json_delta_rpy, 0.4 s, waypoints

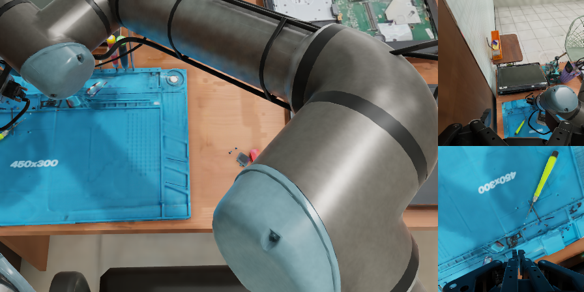R 481 277 59, 19 0 -98, 40 91 8, 5. L 378 413 459, 55 -4 -83, -12 -99 -3, 88. Camera -11 22 835, 42 -5 -90, -3 -100 4

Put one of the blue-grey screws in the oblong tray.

{"right": {"position": {"x": 33.0, "y": 34.5, "z": -34.9}, "rotation": {"roll": -0.1, "pitch": 0.1, "yaw": 0.0}, "grip": 0.00}}
